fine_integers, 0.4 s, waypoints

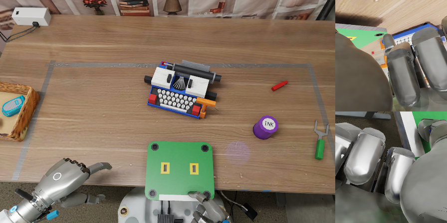R 277 -49 31, 56 82 -5, 8 0 100, 7, tips -55 -155 226, -55 -170 227, -30 -138 134, -6 -138 134, 8 -149 123. L 299 207 74, 16 -39 -91, 95 -17 25, 68, tips -75 126 222, -75 209 223, -35 150 122, -17 156 123, 5 158 114. Camera 182 13 778, 44 1 -90, 1 -100 -1
27693,-4865,3123,6683,19295,18804,689,-5466,-15503,22571,-5498,-16986,22699,-3004,-13826,13356,-612,-13808,13448,801,-14913,12302,29886,20728,7386,21249,16895,-1654,6805,-7486,12609,22237,-7529,20883,22321,-3515,15023,12228,-1660,15571,12268,476,15840,11396

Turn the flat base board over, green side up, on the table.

27559,-4921,1657,6678,19296,18789,0,-5506,-15448,22601,-5493,-16973,22693,-3004,-13827,13353,-612,-13808,13449,801,-14914,12302,29889,20736,7383,21249,16913,-1640,7031,-7485,12614,22237,-7514,20849,22324,-3516,15024,12226,-1660,15571,12268,475,15844,11393
